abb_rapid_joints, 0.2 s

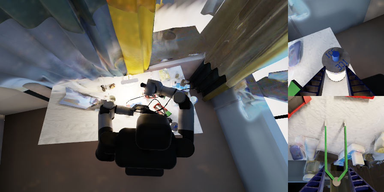R joints -98 -27 99 -72 -77 89 -127, 452 -173 145, 14 -48 -86, 95 30 -1, 41. L joints -60 28 -78 -110 66 31 106, 157 -214 165, -22 -84 -50, -97 26 0, 41. Camera 42 21 1297, 30 0 -95, 3 -100 1
T_ROB_R: MoveAbsJ [-98.0,-27.3,98.8,-71.7,-77.0,89.1,-126.8], vmax, fine, tool0;
T_ROB_R: g_MoveTo 41.3;
T_ROB_L: MoveAbsJ [-60.5,27.8,-77.5,-110.2,65.9,30.5,106.4], vmax, fine, tool0;
T_ROB_L: g_MoveTo 40.7;

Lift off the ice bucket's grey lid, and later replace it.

T_ROB_R: MoveAbsJ [-97.8,-27.2,98.9,-71.4,-77.0,88.8,-126.8], vmax, fine, tool0;
T_ROB_R: g_MoveTo 54.9;
T_ROB_L: MoveAbsJ [-60.3,26.3,-77.8,-108.7,65.1,30.4,106.2], vmax, fine, tool0;
T_ROB_L: g_MoveTo 41.7;
